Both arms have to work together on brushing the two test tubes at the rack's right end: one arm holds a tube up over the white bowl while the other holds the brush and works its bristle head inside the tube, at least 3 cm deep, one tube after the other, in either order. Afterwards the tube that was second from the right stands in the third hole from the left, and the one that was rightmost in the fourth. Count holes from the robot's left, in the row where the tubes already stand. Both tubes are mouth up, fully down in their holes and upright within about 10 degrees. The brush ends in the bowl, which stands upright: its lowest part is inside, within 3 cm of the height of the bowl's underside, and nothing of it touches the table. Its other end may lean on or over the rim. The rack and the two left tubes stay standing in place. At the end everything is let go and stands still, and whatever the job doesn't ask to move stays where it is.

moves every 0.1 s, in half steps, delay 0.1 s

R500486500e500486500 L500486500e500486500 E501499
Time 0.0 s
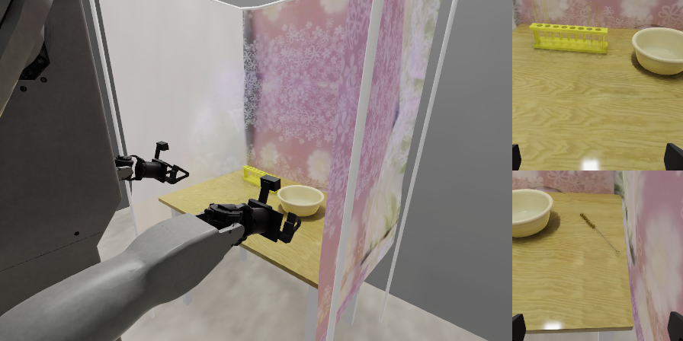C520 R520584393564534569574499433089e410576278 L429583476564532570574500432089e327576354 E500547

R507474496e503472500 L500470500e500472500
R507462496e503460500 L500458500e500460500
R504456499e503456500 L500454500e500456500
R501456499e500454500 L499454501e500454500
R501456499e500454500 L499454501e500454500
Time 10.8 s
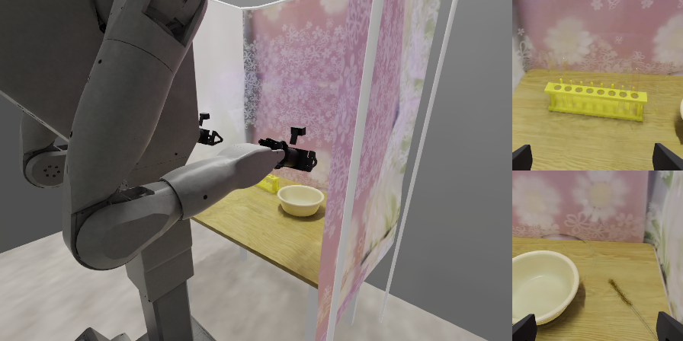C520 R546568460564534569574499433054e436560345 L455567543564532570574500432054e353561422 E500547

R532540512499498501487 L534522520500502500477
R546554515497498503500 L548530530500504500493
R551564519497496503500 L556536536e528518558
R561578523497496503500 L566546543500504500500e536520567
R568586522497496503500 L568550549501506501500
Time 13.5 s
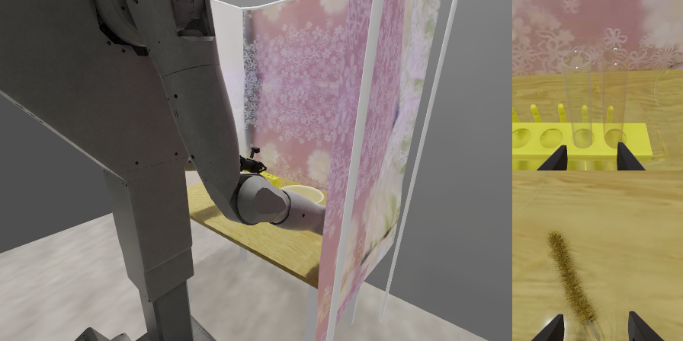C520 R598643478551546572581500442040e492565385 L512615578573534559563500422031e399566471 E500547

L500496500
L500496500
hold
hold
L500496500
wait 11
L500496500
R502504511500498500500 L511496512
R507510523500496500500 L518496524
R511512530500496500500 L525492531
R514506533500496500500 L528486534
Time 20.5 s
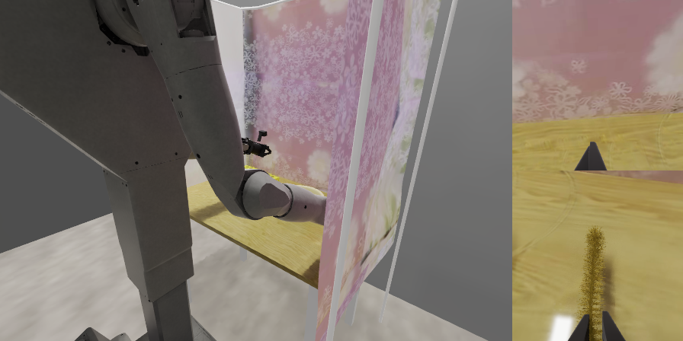C520 R594636489544548576586501449008e493565387 L521592588573533560563502422000e403563480 E500547

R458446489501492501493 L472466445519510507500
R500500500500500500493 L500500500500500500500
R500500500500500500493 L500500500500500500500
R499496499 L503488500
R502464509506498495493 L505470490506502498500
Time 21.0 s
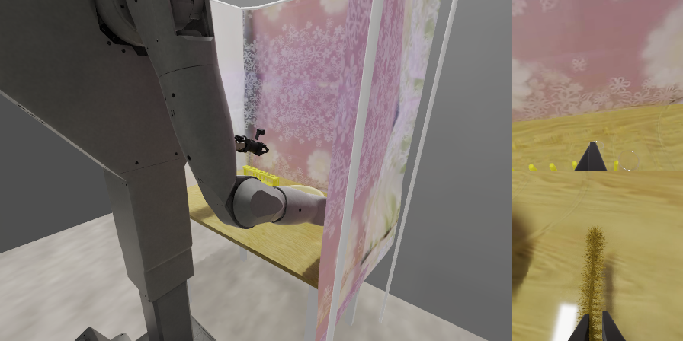C520 R589634487542551575587502450008e489566382 L519587584574531560560509421000e398565478 E500547

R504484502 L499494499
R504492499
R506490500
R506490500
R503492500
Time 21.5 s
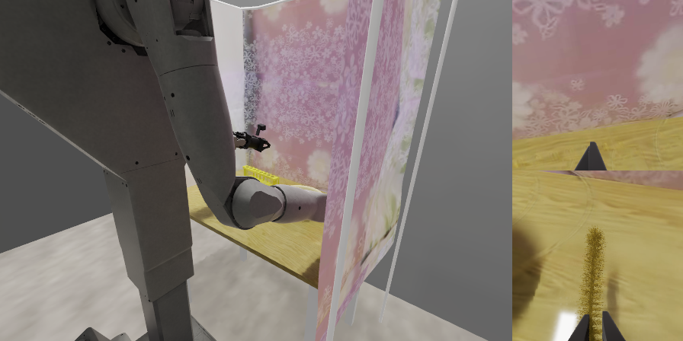C520 R590632488542549576587502451008e488566382 L520585584575529560560509421000e398565479 E500547

R500494500
R500494500
R501494501
R501496501
R500496500 L495506497499500501531
L490516495496500504531
L479536489488498511524
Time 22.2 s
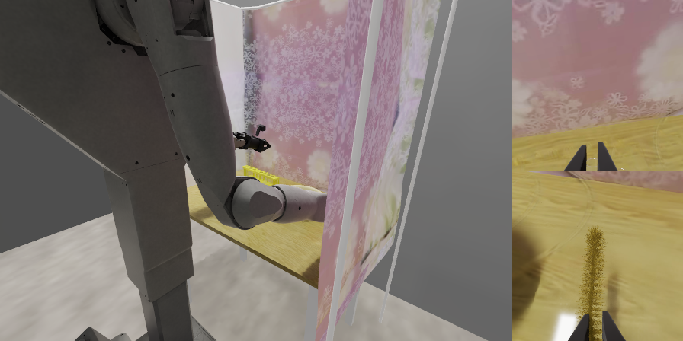C520 R590631488542549576587502451008e488566382 L518589583574533559560509421028e397565478 E500547

L473548484481496514505
L464562481478496517500
L460570479473494518500
L463566479475494517500
L470556481479496516500
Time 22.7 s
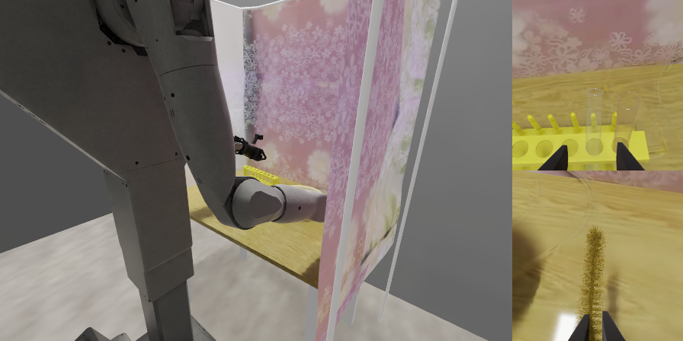C520 R590631488542549576587502451008e488566382 L510604579565553554563503422030e395566476 E500547

L481536485487498509500
L486524491490498506500
L493510495494498502500
hold
L501496499
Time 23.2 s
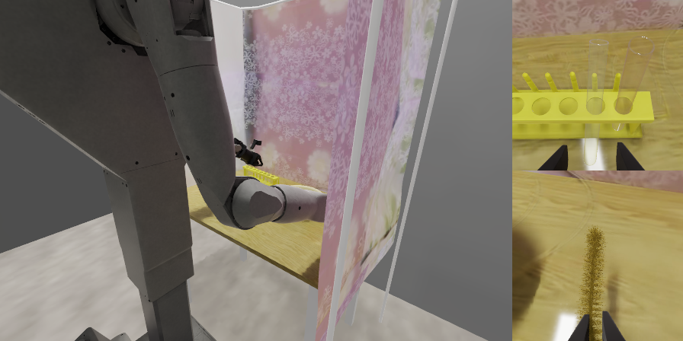C520 R590631488542549576587502451008e488566382 L507610577561561551564501423030e395566475 E500547

L500496500
L500496500
L501496501
L500496500
L500496500
L500496500
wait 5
L505500506499506501500
L509502510494510502500
L520506522490520504500
L526502538487528504500
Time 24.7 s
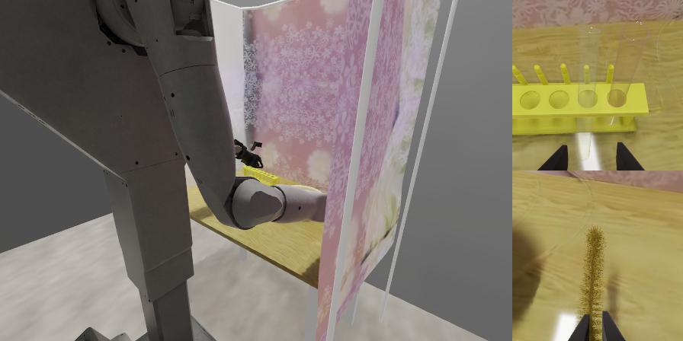C520 R590631488542549576587502451008e488566382 L508614576564564543558497419030e396564480 E500547

L535500554484536506500
L534502566481540509500
L533504561481538509500e553426629
L532502557481536506500e563420616
L523498547487526504500e555434585
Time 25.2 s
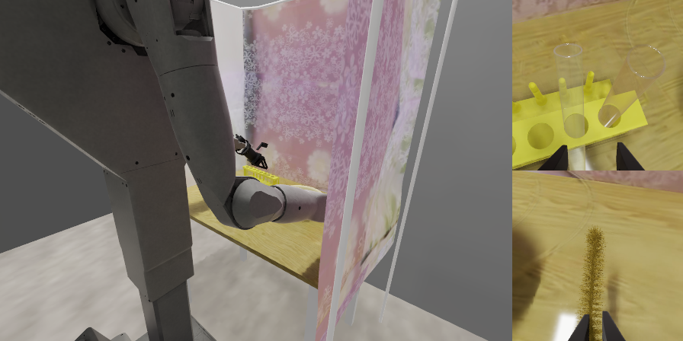C520 R590631488542549576587502451008e488566382 L516618584568572514534485407030e403555501 E500547

L517494541493520504500e547444565
L514490533494514502500
L506490522499508501500
L504490510
hold
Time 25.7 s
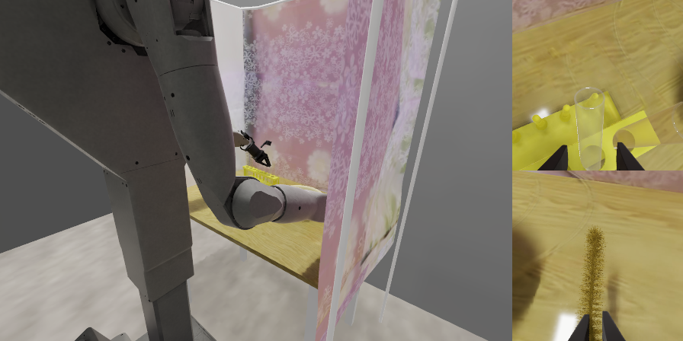C520 R590631488542549576587502451008e488566382 L520616590569572503524481405030e411546512 E500547

L497502497
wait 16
L500496500
hold
hold
hold
hold
L510506502
L517514504
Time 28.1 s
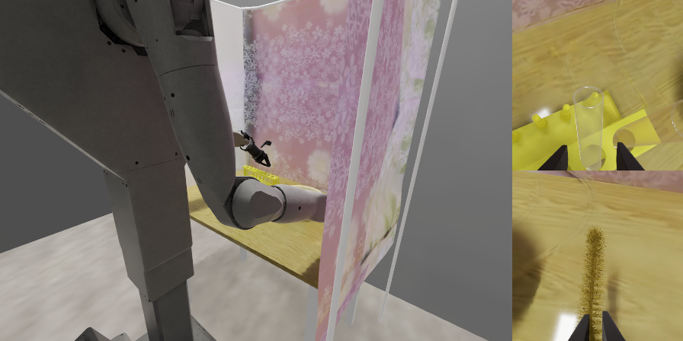C520 R590631488542549576587502451008e488566382 L519618590569573503523481405030e412545512 E500547

L514512501
L524500497
L524498500
L524498503
L517500501
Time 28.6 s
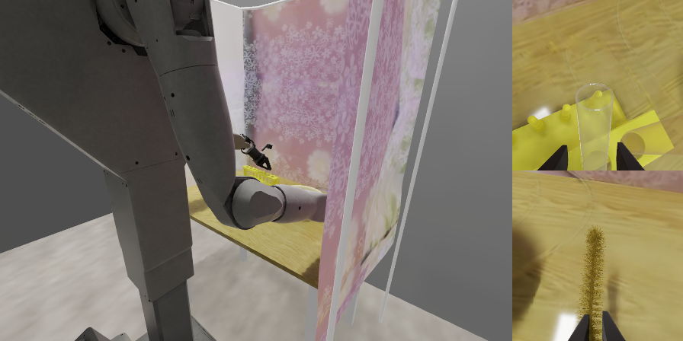C520 R590631488542549576587502451008e488566382 L521622590568573502524481405030e417543513 E500547

L514502501500498500496
L517502501
L517504501
L517496501500500500474
L513492502501500499474
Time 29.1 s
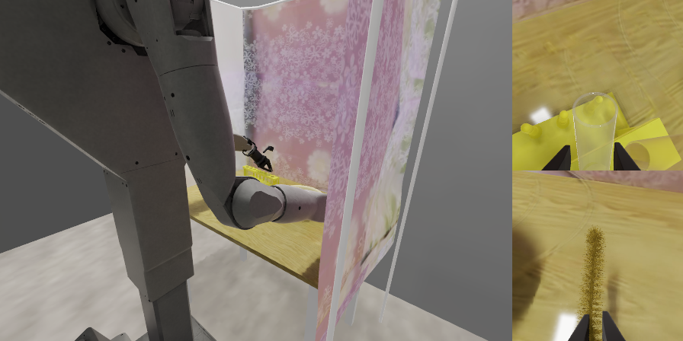C520 R590631488542549576587502451008e488566382 L523625590568573502524480405017e422540513 E500547

L507490502501500499484
L504492502501500499484
L503494503500500500484
L504494502
L504492502
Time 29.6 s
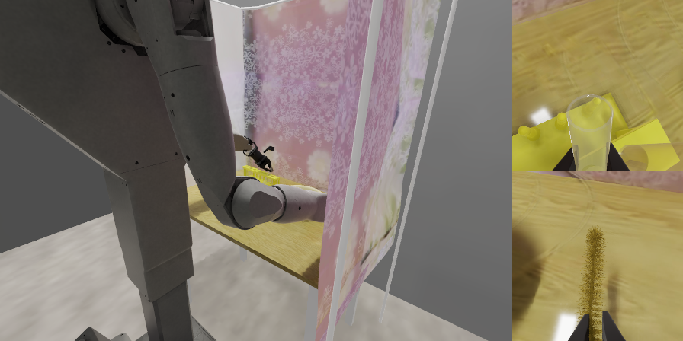C520 R590631488542549576587502451008e488566382 L523625590568573502524480405017e423539513 E500547

L504492502
L501494501
L503494500
L503496500
hold
L503494500
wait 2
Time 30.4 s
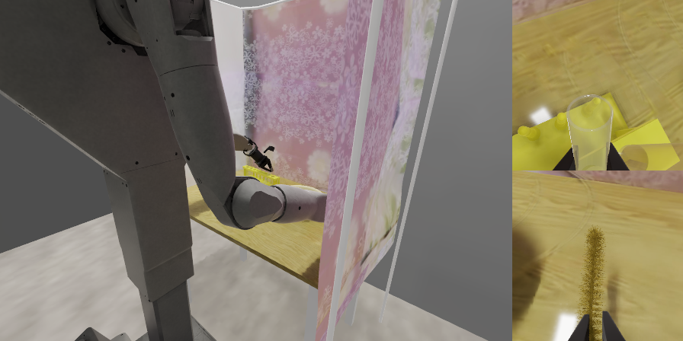C520 R590631488542549576587502451008e488566382 L524625590568573502524480405017e423539513 E500547

hold
hold
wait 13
R496494501 L497496500503500497490
R492494500499498501493 L494494500505500493490
R483490499500496503493 L494484500509500486490
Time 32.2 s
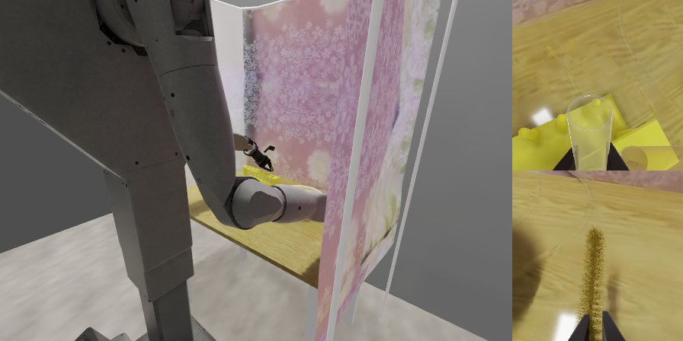C520 R589632488542549576587502451008e488566381 L525623590569572503523482404017e421541512 E500547

R476486497 L486488499511500482490
R466482495500496500493 L480484499514498477490
R462482494499494501493 L483474499517498474490
R459484493499492501493 L482464495517498474490
R462482491499492501493 L486454494517498474490
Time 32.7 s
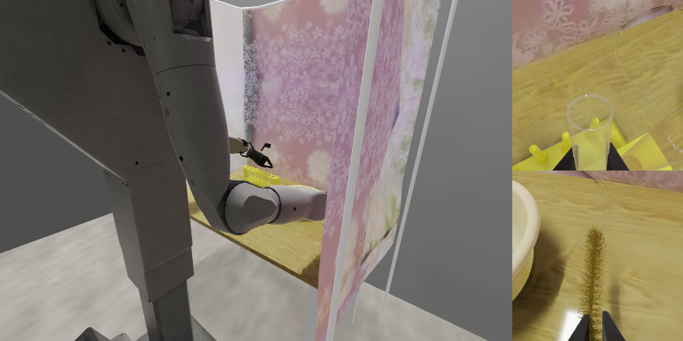C520 R582628488538549578589503455008e484567376 L524617590582556512520491403017e410549507 E500547

R465478488500492503493 L488440495516496475490
R462478488500490503493 L485436495514494477490
R462478488500490503493 L485424495514494480490
R464480487499490501493 L483424493512494484490
R464480487499490501493 L478430482512494489490
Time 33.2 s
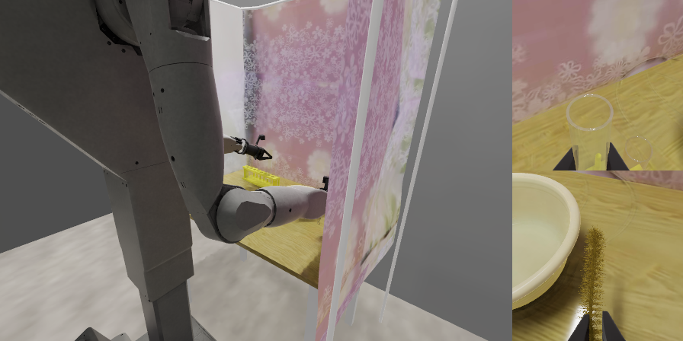C520 R572622486529550581593505463008e481567368 L522598588591535523524500403017e396557499 E500547

R464478487500490503493 L472436471515496492490
R464478487500490503493 L465460448521502497490
R464478487500490503493 L461482433527504500490
R462480488499490501493 L466506417535508503490
R462478488499490501493 L480522403539512505490
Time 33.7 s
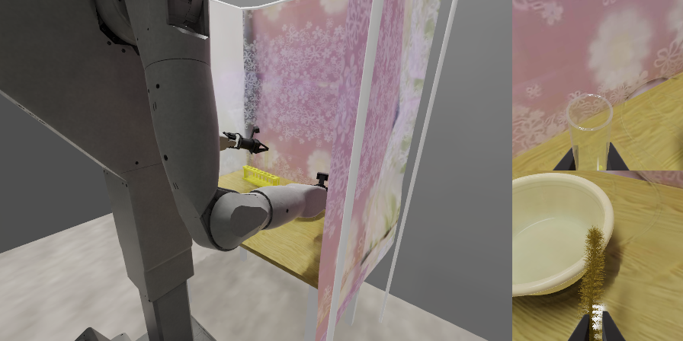C520 R564617484522551583595507471008e479566361 L515589578592527528523520405017e384561492 E500547

R462478488500490503493 L496528402544512507490
R464478487500490503493 L505526410545512505490
R465480488499490501493 L514524410547514504490
R462478488499490501493 L513522413547514504490
R467478490500492503493 L520522423547512504490
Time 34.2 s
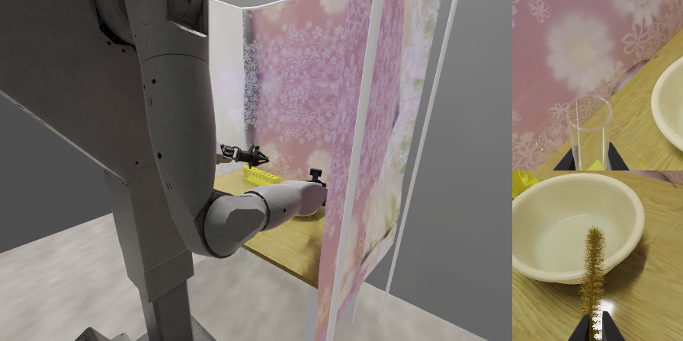C520 R555612481514551585597509479008e478565355 L518598553594521527511558419017e375564486 E500547

R468480491500492503493 L528524427547512504490
R478488496499494501493 L549528432545512505490
R483490502499494501493 L564530440545512505490
R492494509 L585524451545512503490
R499494514 L599520455545514503490
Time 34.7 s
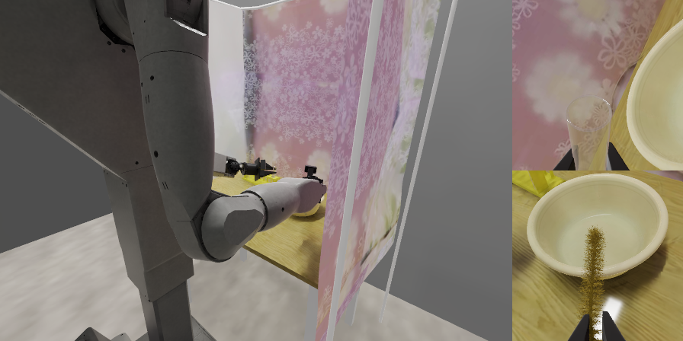C520 R550610481508552585598511484008e477565352 L530607536596515524499587450017e382564485 E500547

R502496517 L606518456545514503490
R503496519 L604520461545512503490e612484499
R506494519 L594518464541510501490e605482495
R505498514 L583518464534508502490
R501498510 L560510474524506503490
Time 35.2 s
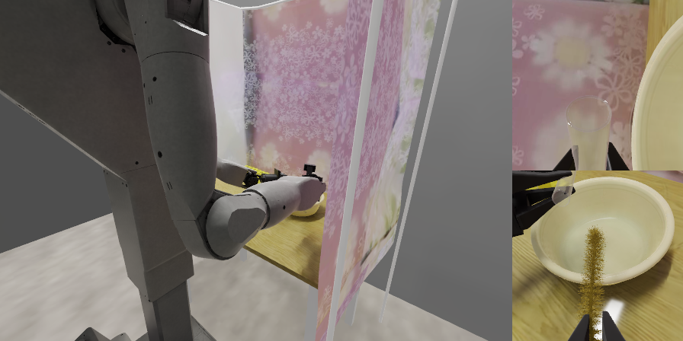C520 R550610484507552585598511485008e478565353 L552614524598509517493599487017e404561486 E500547

R500498508 L542502487517504501490
R502498506 L519498497508502500490
R503498503 L507492502
L498496504
L497500503
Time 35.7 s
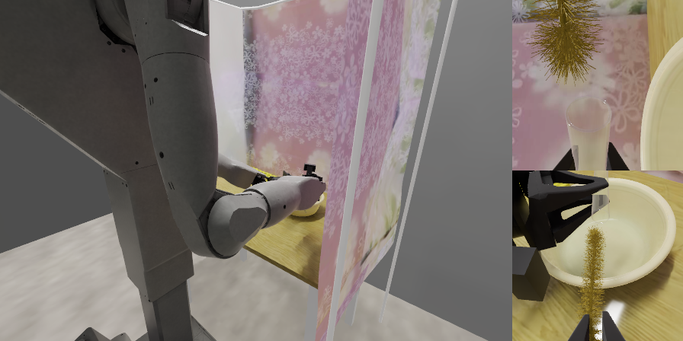C520 R550610485507552585598511485008e479565355 L558615522598508515492600494017e413559485 E500547

L497500503
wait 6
R504498507
R506500516
R507498523
R506494524
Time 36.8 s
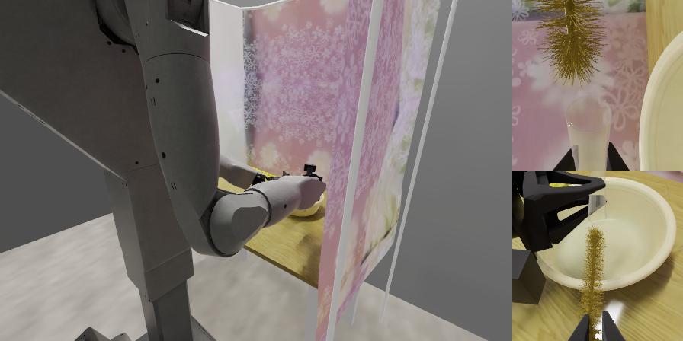C520 R551611487507552585598511485008e480565357 L558615523598509516492600494017e412559486 E500547

R503494516
R504496513
R505498512
R502498511
R502496511
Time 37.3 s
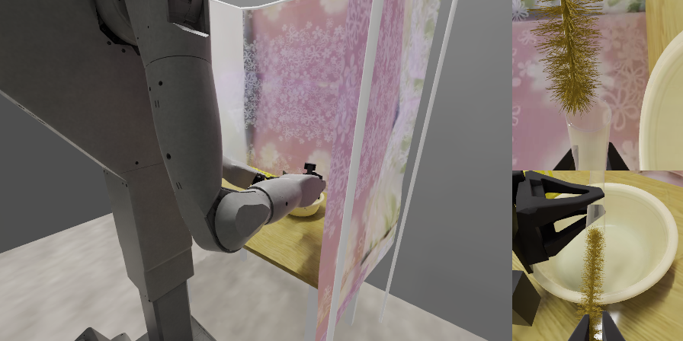C520 R552610491507552585598511485008e481566360 L558615523598509516492600494017e412559486 E500547

R502498511
R503496516
R502494514 L501496499
R502492509 L502496496
R504492504 L502496496
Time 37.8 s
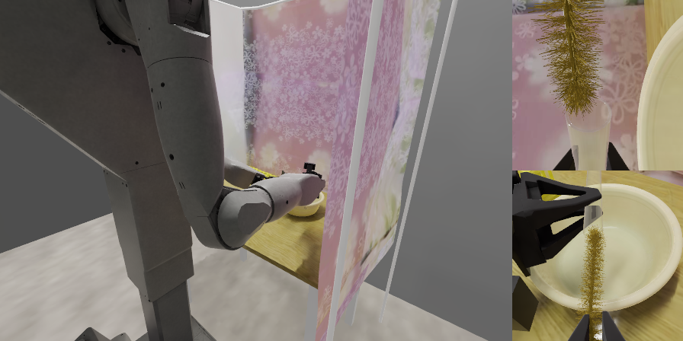C520 R552611493507553585598511485008e481566362 L557616525598509518491599495017e412559486 E500547

R503492503 L503496495
R504492502 L503496495
R503492503 L502496496
R501494501 L502496496
R501494501 L502496496
R501496501 L502496496
R500496500 L500496497
R500496500 L502496496
R500496500 L500496497
L500496497
L500496497
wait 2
R495500480
R492502464
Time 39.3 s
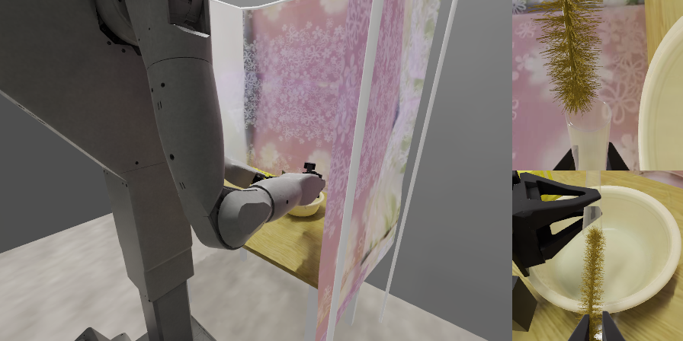C520 R552611493507552585598511485008e481566361 L557615525598509517491599495017e412559486 E500547

R487508455
R486508467 L498500504
R490508468 L497500511
R492502473 L498496515
R493498474 L499496511
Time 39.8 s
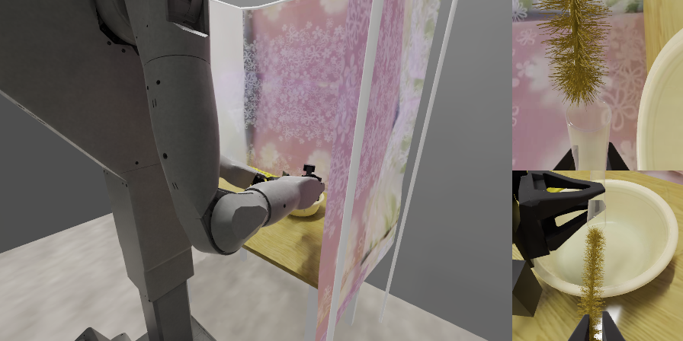C520 R551611487508551585598510484008e479566357 L558615522598509516491599494017e412559486 E500547

R493504474 L498496507
R494504481 L498496504
R495502488 L500496503
R495500494
R497500500
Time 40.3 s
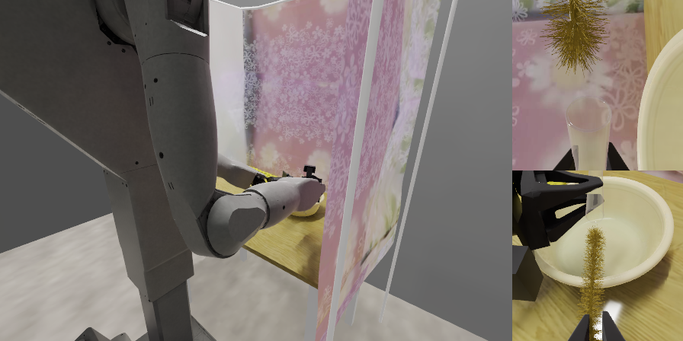C520 R550611485508551585598510484008e478565355 L558615522598509516492599494017e412559486 E500547

R497502505
R500502508
R498500504
hold
hold
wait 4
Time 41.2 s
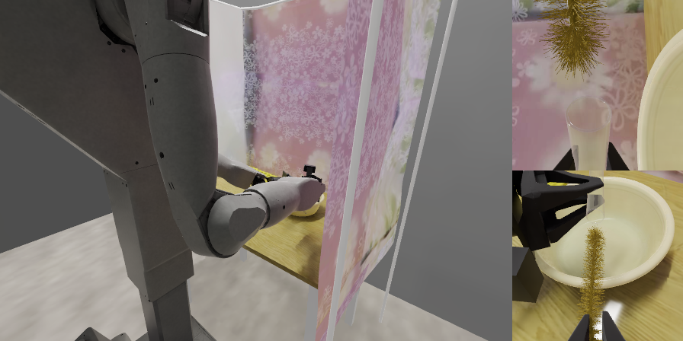C520 R550611485508552585598510484008e479565356 L558615522598509516492599494017e412559486 E500547

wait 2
R500502508
R501506516
R503502521
R507496523
R506496522
R506496519
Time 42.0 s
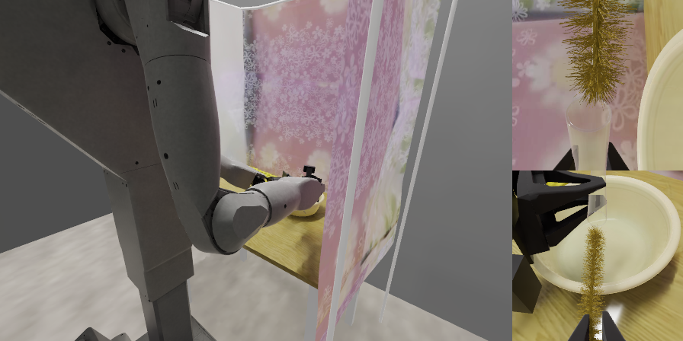C520 R551613489507552585598511485008e480566359 L558615522598509516492599494017e412559486 E500547

R504496513
R504496513
R502496514
R503496516
R504496513
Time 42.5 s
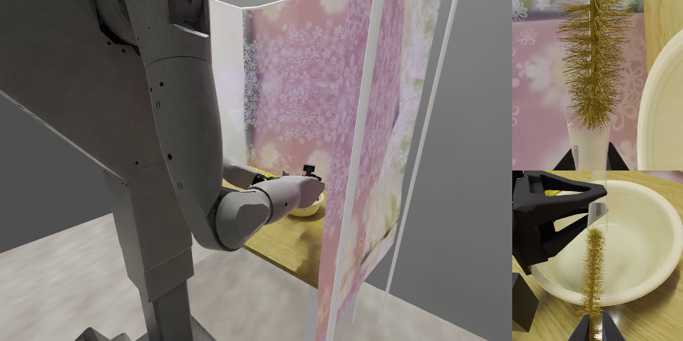C520 R551613492507552585598511485008e481566361 L558615522598509516492599494017e412559486 E500547

R504496507
R503498503
hold
hold
R503496500
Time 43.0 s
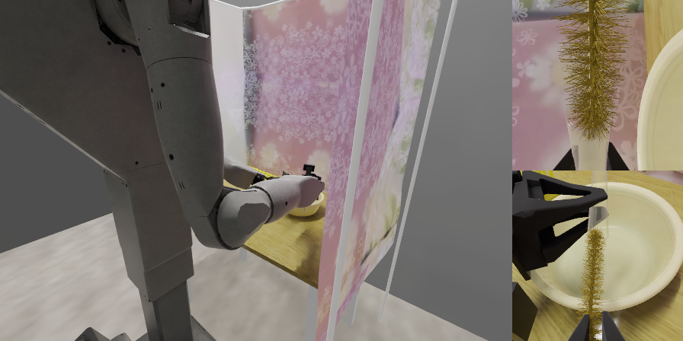C520 R551613493507552585598511485008e481566363 L558615522598509516492599494017e412559486 E500547

R503496500
R501496501
R501496501
R500496500
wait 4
R503498516
R505500533
R508498554
R510496566
R510496556
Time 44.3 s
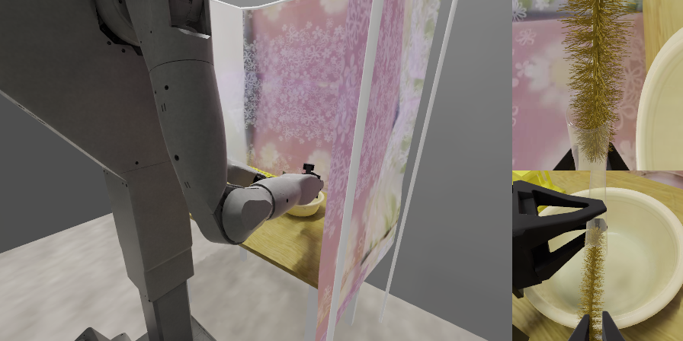C520 R553614501507552585598511485008e483567369 L558615522598510516491599494017e412559486 E500547

R509494543
R504494510
R499496484
R495496464
R490498453
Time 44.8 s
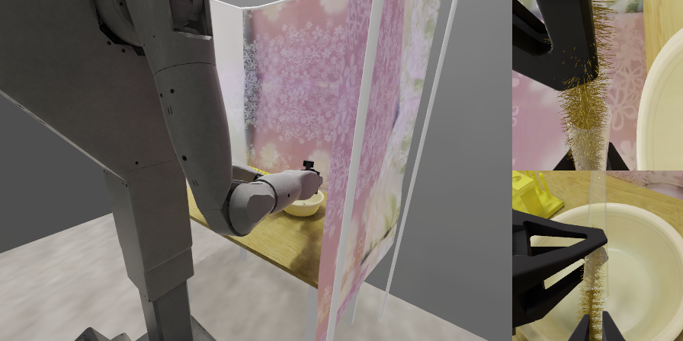C520 R553613505508552585598511485008e484567373 L558615522598509516492600494017e412559486 E500547

R495500464
R497500481
R501498516
R505500536
R506494543
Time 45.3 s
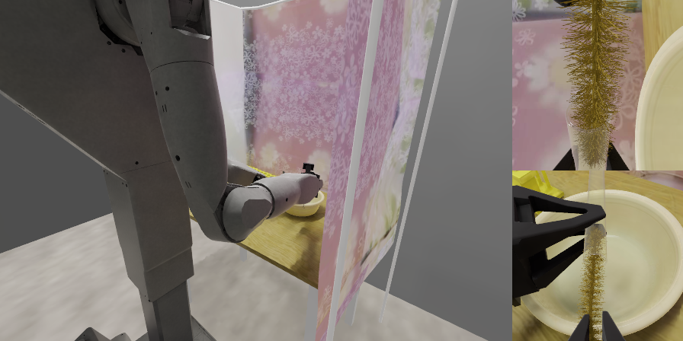C520 R553614502508552585598511485008e483567370 L557616522598510516491599494017e412559486 E500547

R508492539
R502496509
R497496484
R495496464
R491496451
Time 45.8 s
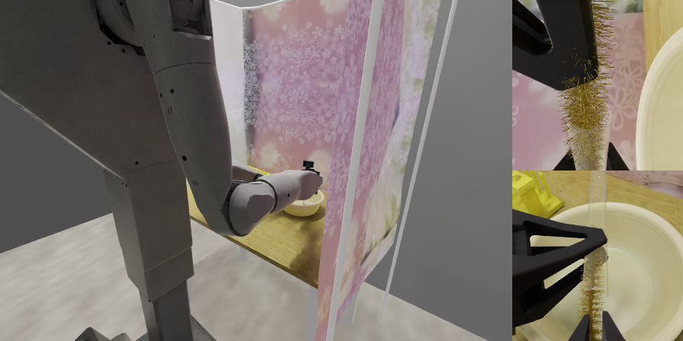C520 R553613505508552585598511485008e484567373 L557615522598509516492599494017e412559486 E500547

R495498464
R498500483
R501498516
R505500536
R506494543
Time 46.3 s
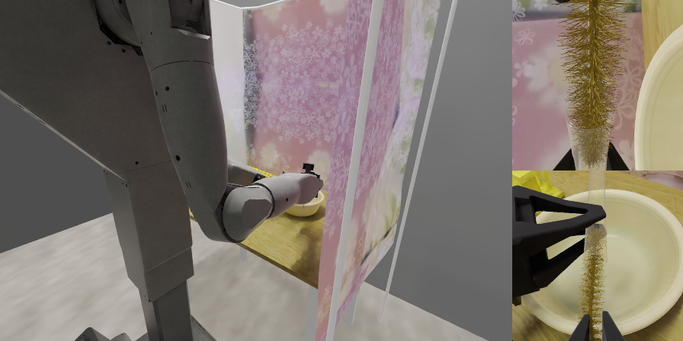C520 R553614502508552585598511485008e483567370 L557616522598510516491599494017e412559486 E500547

R508494539
R501494504
R497496476
R491496441
R486496418
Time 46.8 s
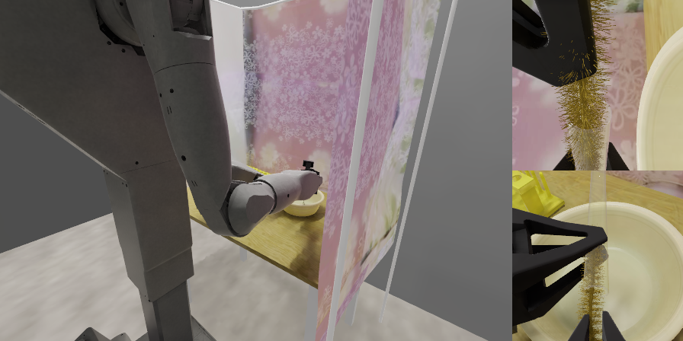C520 R553613504508552585598510485008e483567371 L557615522598509516492600495017e412559486 E500547

R486498403
R485498401
R486496433 L490496504496496498490
R490498461 L481492509492494497490
R493496477 L460480522482490492490
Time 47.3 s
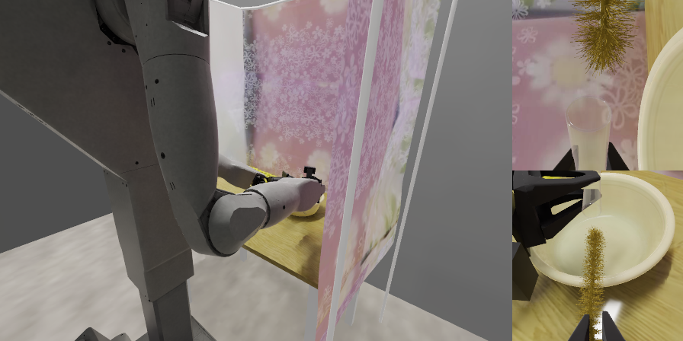C520 R551614483509554584598510483008e478565356 L557613523598507517494599492017e409560485 E500547

R495490480 L440484529474486491490
R494492481 L419482538465482491490
R498494483 L410480537461482489490
R496500487 L406476536461482486490
R496498496 L409476536460482488490
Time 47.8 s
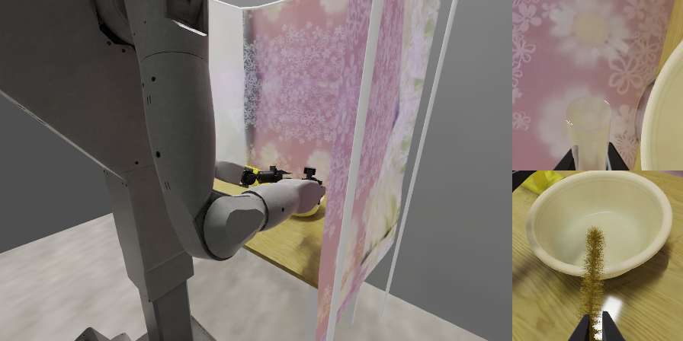C520 R550613481508553585598510484008e477565353 L540607534595506531507592462017e394564481 E500547

R497494500 L412474536460480488490
R497492500 L416474538461480486490
R499492499 L421476547461480486490
R499496499 L426480555460480488490
L430480565460480488490
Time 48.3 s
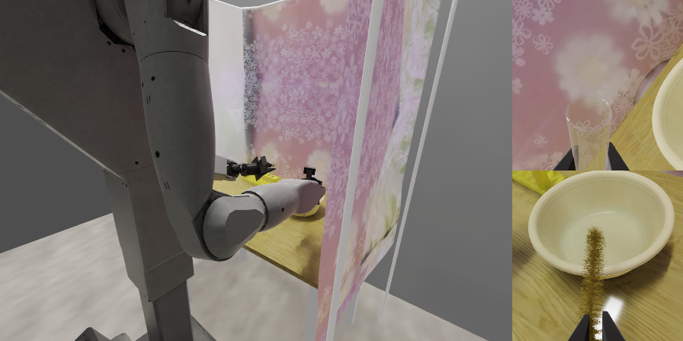C520 R550612482508552585598510484008e477565352 L520601546589509545526571434017e379567474 E500547

L434480570461480486490
L438480574461480486490
L439480576461480486490
L439478576461480486490
L441476575461480486490
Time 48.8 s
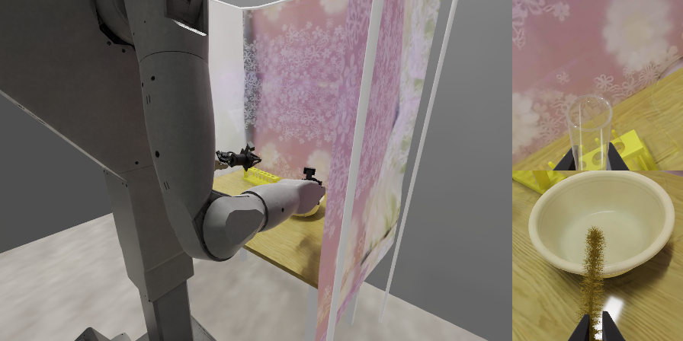C520 R549612481508552585598511484008e477565352 L502596570580518557549536421017e374567472 E500547

L444480569458480486490
R501496501 L444480569458480486490
L451480562465482488490
R501496501 L459480556471486488490
R500496500 L472486538479490492490
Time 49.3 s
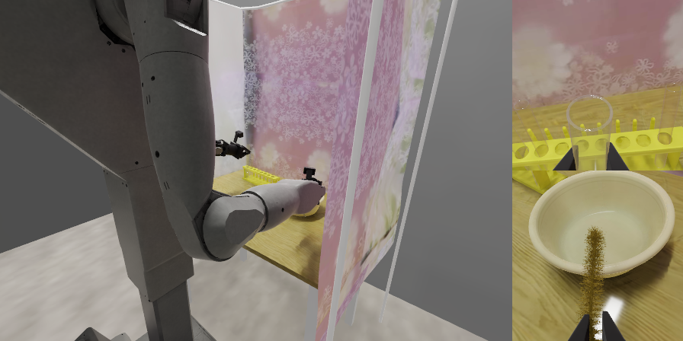C520 R549612481508552585598511485008e477565352 L488594585573529562563507422017e375568471 E500547

R500496500 L482488524485492495490
R500496500 L497488511493498498490
L504490502
L503494500
L503496500
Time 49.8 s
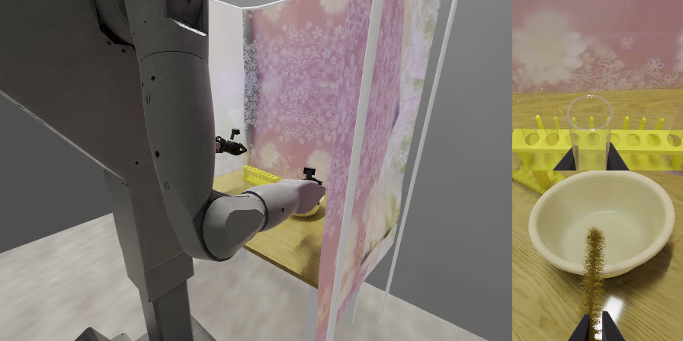C520 R549612481508552585598511485008e477565352 L486593588572532562565501424017e378567473 E500547

L503496500
L501494501
L500496500
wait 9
L500496500
hold
hold
hold
hold
hold
hold
hold
hold
L516490524
L529484547
L542476568
L543480572
L536488556
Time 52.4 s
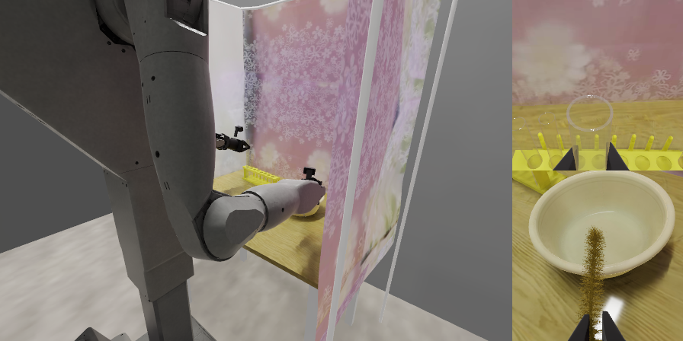C520 R549612482508552585598511485008e477565352 L492590598572532562565500424017e384566480 E500547

L534492553
L534494556
L523496538
L518494529
L518496527
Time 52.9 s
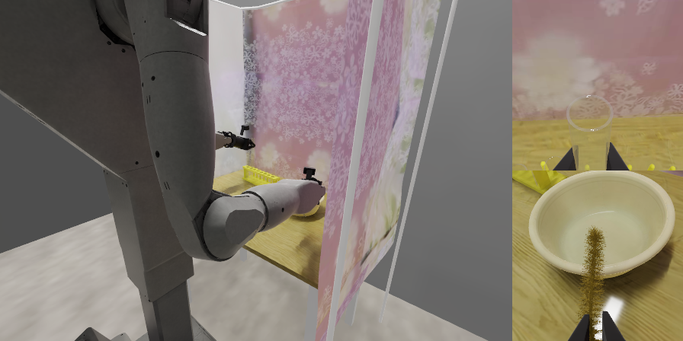C520 R549612482508552585598511485008e477565352 L498589609572531562565500424017e393562490 E500547

L514510519
L506518510
L505518503
L504520499
L504518499
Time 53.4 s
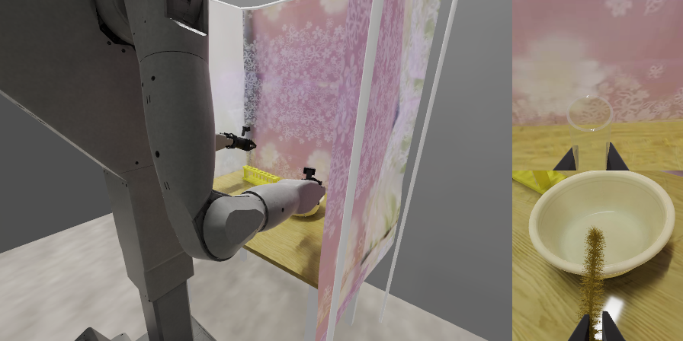C520 R549612482508552585598511485008e477565352 L499594612572532562565500424017e395561492 E500547

L504514499
L504512499
L504510499
R503496500 L504510499
L504510499
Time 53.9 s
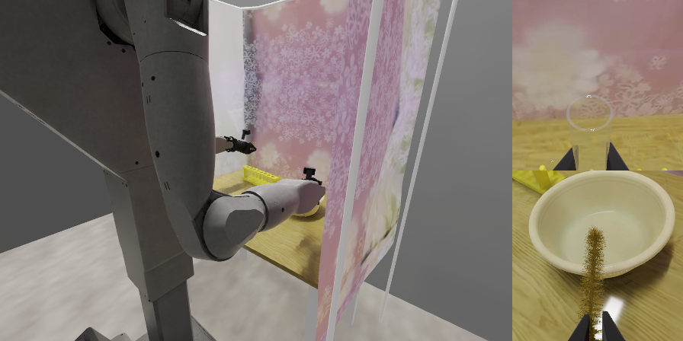C520 R549612482508552585598511485008e477565352 L499599612572532562565500424017e396560492 E500547

R500496500 L504506499
R500496500 L504502499
L504498499
L504496499
L504496499
